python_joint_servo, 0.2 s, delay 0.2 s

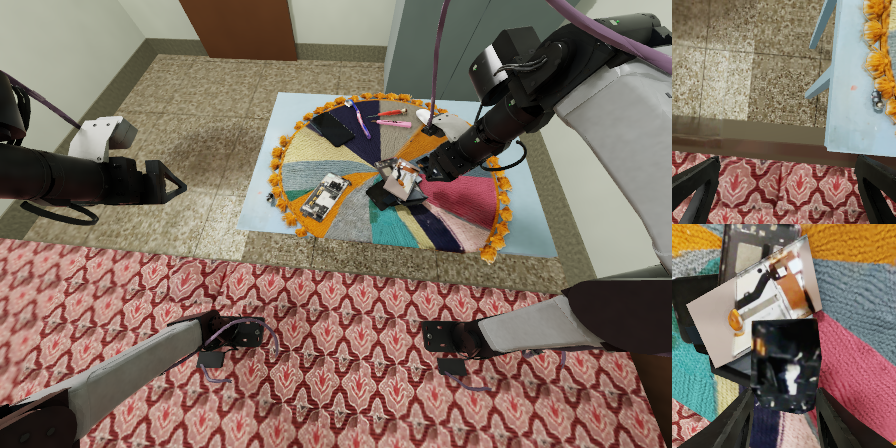R joints 12 105 109 -85 -6 -19, 356 -213 99, 14 14 -98, 53 -85 -5, 41. L joints 14 75 90 -80 7 10, 273 356 162, 44 -1 -90, 3 -100 2, 90. Camera 88 7 459, 36 3 -93, 2 -100 -2
right.servo_j([0.216, 1.833, 1.909, -1.478, -0.109, -0.332])
right.gripper.move(0.041)
left.servo_j([0.238, 1.306, 1.572, -1.391, 0.114, 0.179])
left.gripper.move(0.090)

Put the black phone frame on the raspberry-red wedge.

right.servo_j([0.079, 1.701, 1.754, -1.387, -0.122, -0.610])
right.gripper.move(0.037)
